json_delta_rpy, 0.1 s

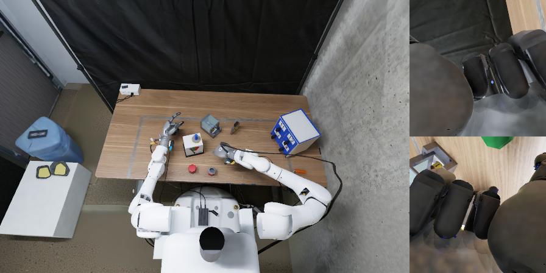R 420 -64 108, 21 -23 -95, -74 -67 0, 62, tips -65 -130 230, -62 -204 229, -27 -140 130, -8 -146 122, 9 -152 116. L 645 193 164, 37 -91 20, 85 25 -46, 96, tips -74 119 217, -79 234 214, -28 152 127, -8 157 118, 9 162 111. Camera -86 39 1314, 47 1 -88, 3 -100 1

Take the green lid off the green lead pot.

{"right": {"position": {"x": 2.2, "y": -8.3, "z": 0.1}, "rotation": {"roll": -0.2, "pitch": -0.1, "yaw": -1.1}, "grip": 0.67}}
